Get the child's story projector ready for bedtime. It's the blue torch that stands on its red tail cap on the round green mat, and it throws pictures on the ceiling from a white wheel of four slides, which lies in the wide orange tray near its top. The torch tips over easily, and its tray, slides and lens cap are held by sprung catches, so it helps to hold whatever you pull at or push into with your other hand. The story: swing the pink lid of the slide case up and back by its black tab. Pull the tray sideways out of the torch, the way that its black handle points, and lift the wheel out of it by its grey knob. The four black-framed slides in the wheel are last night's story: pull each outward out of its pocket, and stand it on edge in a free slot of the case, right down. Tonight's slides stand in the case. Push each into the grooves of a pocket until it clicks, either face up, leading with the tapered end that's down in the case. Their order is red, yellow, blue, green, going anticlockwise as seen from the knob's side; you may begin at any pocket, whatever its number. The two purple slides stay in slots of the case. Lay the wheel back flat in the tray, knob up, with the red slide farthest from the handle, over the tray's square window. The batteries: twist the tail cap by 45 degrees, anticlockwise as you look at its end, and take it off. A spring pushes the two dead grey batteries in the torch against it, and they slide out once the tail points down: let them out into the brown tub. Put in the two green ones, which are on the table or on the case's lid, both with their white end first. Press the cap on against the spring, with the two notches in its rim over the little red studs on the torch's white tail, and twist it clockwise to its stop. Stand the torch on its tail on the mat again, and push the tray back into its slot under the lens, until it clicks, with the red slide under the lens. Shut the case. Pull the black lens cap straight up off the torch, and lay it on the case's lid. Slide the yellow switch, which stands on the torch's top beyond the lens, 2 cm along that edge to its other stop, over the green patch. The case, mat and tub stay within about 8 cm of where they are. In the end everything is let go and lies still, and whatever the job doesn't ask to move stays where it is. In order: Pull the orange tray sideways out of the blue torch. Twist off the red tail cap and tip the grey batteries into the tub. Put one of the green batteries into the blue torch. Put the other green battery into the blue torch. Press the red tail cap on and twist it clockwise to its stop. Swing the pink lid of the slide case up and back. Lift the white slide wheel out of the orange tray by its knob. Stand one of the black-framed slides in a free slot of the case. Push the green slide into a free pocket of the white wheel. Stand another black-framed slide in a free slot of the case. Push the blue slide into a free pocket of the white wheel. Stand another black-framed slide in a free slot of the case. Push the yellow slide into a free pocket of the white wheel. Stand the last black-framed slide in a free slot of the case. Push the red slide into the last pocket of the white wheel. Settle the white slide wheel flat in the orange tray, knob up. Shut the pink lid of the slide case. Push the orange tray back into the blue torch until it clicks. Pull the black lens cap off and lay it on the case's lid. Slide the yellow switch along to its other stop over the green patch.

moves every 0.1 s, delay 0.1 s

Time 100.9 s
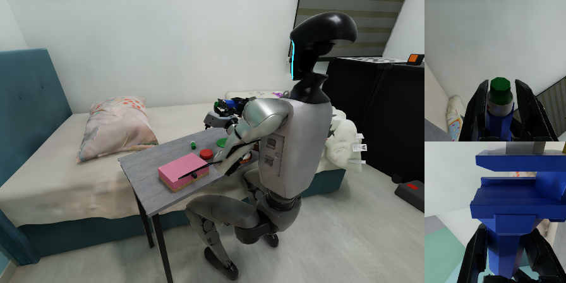C529 R519565456434504575486597483040e578591426 L503557439455455577546414477034e508582367

hold
hold
L496501495500500500509
L493501490500500500509
L490502486499500500505
L489503486
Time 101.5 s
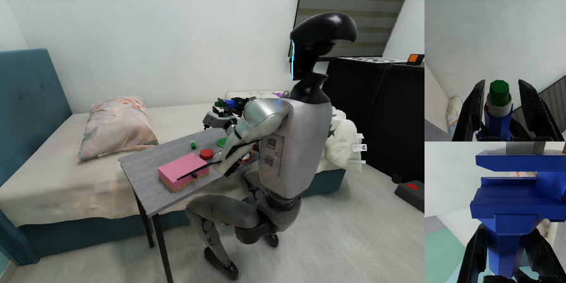C529 R519565456435504576485597483040e578591426 L502557436455455577546414477042e507582364

L493502490
L493507497495500503500
L491511501491500507500
L489513501490500508500
L490515504489500508500
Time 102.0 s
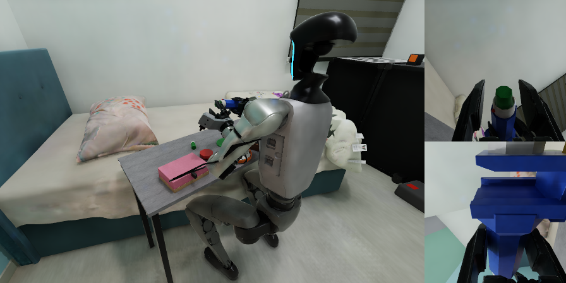C529 R519565456435503576485597483040e578591426 L498559434459457580552416482042e503579360

L490516505489500509500
L489516506488500510500
L489516506488500510500
L489516507487501510500
L489516507488501510500
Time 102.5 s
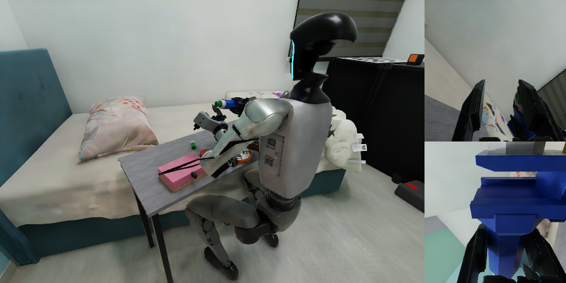C529 R519565456435503576485597483040e578591426 L495565437466465587564423494042e498575358

L488517507487501510500
L489517506487501509500
L488516506488501509500
L488516506487501509500
L487516506487502509500
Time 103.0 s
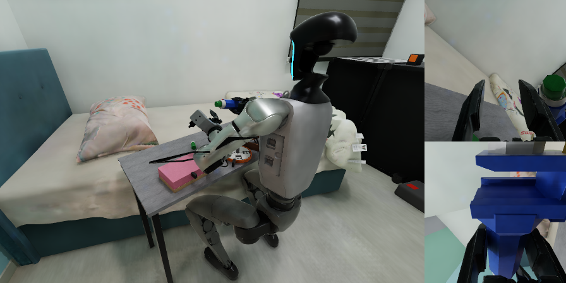C529 R519565456435503576485597483040e578591426 L493571440474477594574433504042e494571357

L488515505487502509500
L488516505487501508500
L488516505487502509500
L487516504488501508500
L486516504487502508500
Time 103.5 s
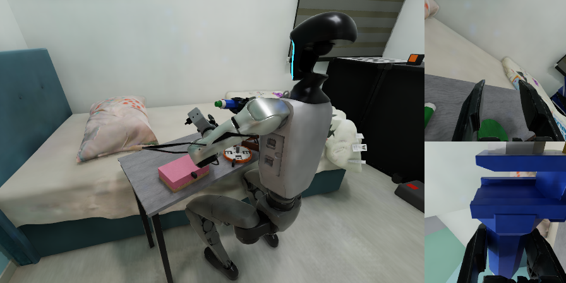C529 R519565456435503576485597483040e578591426 L490577442482492598583445511042e491566357

L486516504487502508500
L486514504487501508500
L486515504487501507500
L485515503486501507500
L484514502487501506500
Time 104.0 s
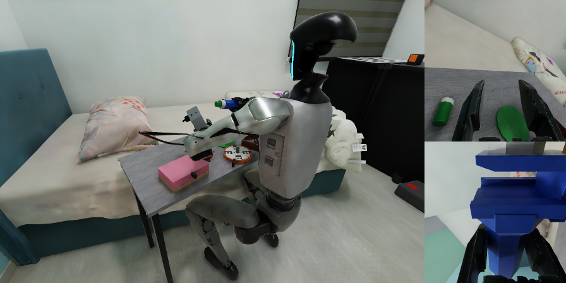C529 R519565456435503576485597483040e578591426 L488584444488509599590458515042e488561358

L485514502486501506500
L484515502485501506500
L484513501486501506500
L484514500486501505500
L484514499485501505500e498493503
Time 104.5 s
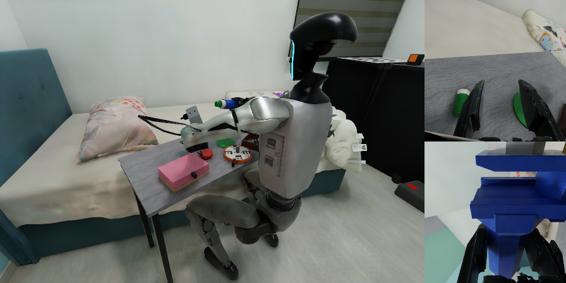C529 R519565456435503576485597483040e578591426 L485590445493528596594470516042e486556361

L484512499487500505500e498495502
L483510500487500505500
L484509500486500506500
L485507500487500504500
L486510496486499503500
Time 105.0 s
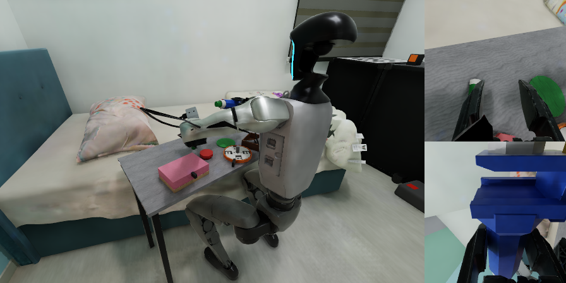C529 R519565456435503576485597483040e578591426 L483597445495548588597481516042e486553364

L485510496486498503500
L486509496487498503500
L486508496487497502500
L488507495488497501500
L489506496489498501500
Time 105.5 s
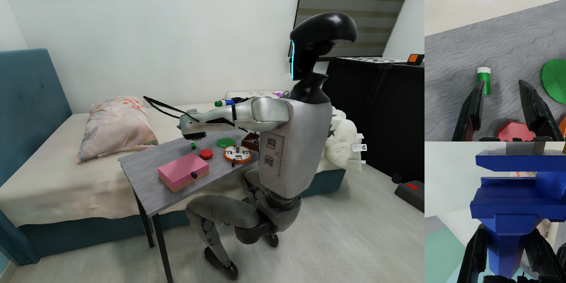C529 R519565456435503576485597483040e578591426 L481602443494565576598489517042e486550367

L490505496491498501500
L491503497492497501500e501501505
L492502497492497500500e501502504
L491498500494497501500
L489497499495497501500
